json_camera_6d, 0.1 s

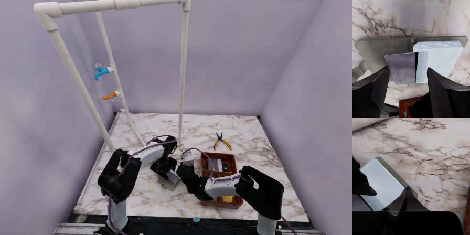R 42 288 845, -20 -30 93, 98 -15 16, 0. L -38 313 829, 1 68 73, 54 -62 57, 53. Camera 834, 1 -71 -71
{"right": {"position": [0.042, 0.288, 0.845], "rotation": [-0.096, -0.942, -0.322, 0.976, -0.153, 0.156], "gripper": 0.000}, "left": {"position": [-0.038, 0.313, 0.829], "rotation": [-0.839, -0.392, 0.378, 0.544, -0.617, 0.568], "gripper": 0.053}}

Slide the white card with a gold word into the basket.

{"right": {"position": [0.052, 0.310, 0.853], "rotation": [-0.160, -0.953, -0.257, 0.972, -0.198, 0.126], "gripper": 0.000}, "left": {"position": [-0.040, 0.314, 0.823], "rotation": [-0.839, -0.392, 0.377, 0.544, -0.618, 0.568], "gripper": 0.048}}
